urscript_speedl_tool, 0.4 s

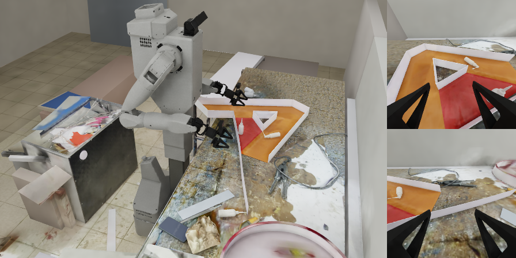R 203 1164 1569, 89 34 -29, -32 2 -95, 89. L 350 1164 2030, 89 34 -31, -33 0 -94, 89. Base. Head 0 54. Camera 1322, 0 56 83, 100 0 0

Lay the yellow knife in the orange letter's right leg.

speedl(in_tool([0.000, 0.000, 0.000, 0.00, 0.00, 0.00]), a=5) # right
rq_move(3) # right
speedl(in_tool([0.000, 0.000, 0.000, 0.00, 0.00, 0.00]), a=5) # left
rq_move(3) # left
set_base([0.013, 0.017, 0.001])
set_head([0.00, 0.00])
